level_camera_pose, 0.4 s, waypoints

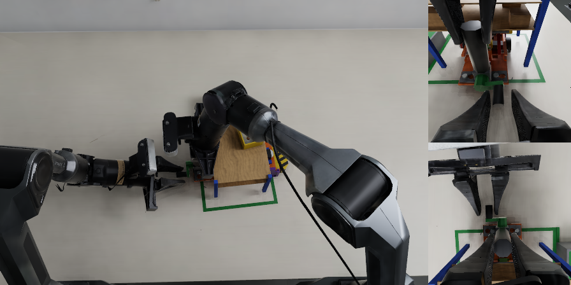R -41 746 306, -28 96 -4, -11 1 99, 22. L -84 812 273, 87 49 11, 13 0 -99, 28. Camera 850, 0 91 41, 100 0 0
R490687326472596496489501599022 L479703318587549511513500401028

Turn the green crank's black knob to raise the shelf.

R490687327473596496488500599000 L480703319587548511512501401000
